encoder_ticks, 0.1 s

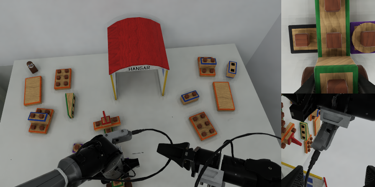R joints 33 53 -21 -71 -30 -44, 178 -45 228, 45 85 -28, -8 35 93, 62. L joints -51 89 -47 -1 51 -57, 162 95 80, -3 -3 -100, 14 -99 2, 31. Camera 31 36 772, 50 -6 -86, -11 -99 0
2421,2655,1813,1244,1706,1552,62,1471,3062,1509,2038,2627,1402,31

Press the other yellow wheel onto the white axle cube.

2421,2655,1813,1244,1706,1552,63,1473,3073,1517,2079,2611,1407,0
